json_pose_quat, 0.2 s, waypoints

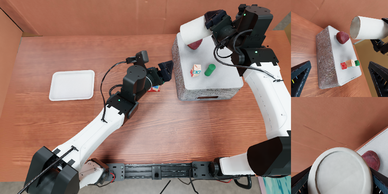R 520 -201 327, 88 28 -38, -15 -59 -79, 76. L 390 -16 247, 75 -59 -31, -21 -65 73, 100. Camera 68 37 784, 35 2 -94, -2 -100 -3
{"right": {"position": [0.520, -0.201, 0.327], "rotation": [0.343, -0.777, 0.291, -0.441], "gripper": 0.076}, "left": {"position": [0.390, -0.016, 0.247], "rotation": [0.411, 0.804, 0.086, 0.421], "gripper": 0.100}}

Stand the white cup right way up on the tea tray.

{"right": {"position": [0.501, -0.161, 0.327], "rotation": [0.423, -0.741, 0.317, -0.415], "gripper": 0.071}, "left": {"position": [0.385, -0.001, 0.267], "rotation": [0.468, 0.771, 0.146, 0.406]}}
